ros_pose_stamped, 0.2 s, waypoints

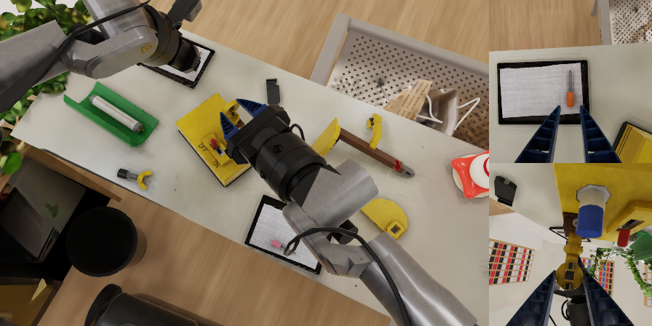R 494 -32 129, 52 70 -49, -85 50 -17, 35. L 596 120 53, 41 -5 -91, -12 -99 0, 26. Camera 228 -157 758, 27 10 -96, 35 -94 0
right_pose: {position: {x: 0.4945, y: -0.0321, z: 0.1291}, orientation: {x: -0.465, y: 0.727, z: 0.181, w: 0.471}}
right_gripper: {position: 0.0350}
left_pose: {position: {x: 0.5962, y: 0.1197, z: 0.0534}, orientation: {x: 0.976, y: -0.057, z: 0.208, w: 0.011}}
left_gripper: {position: 0.0261}

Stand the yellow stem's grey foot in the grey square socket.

right_pose: {position: {x: 0.4941, y: -0.0324, z: 0.1281}, orientation: {x: -0.464, y: 0.729, z: 0.182, w: 0.469}}
right_gripper: {position: 0.0453}
left_pose: {position: {x: 0.5964, y: 0.1200, z: 0.0530}, orientation: {x: 0.976, y: -0.055, z: 0.209, w: 0.012}}
left_gripper: {position: 0.0256}
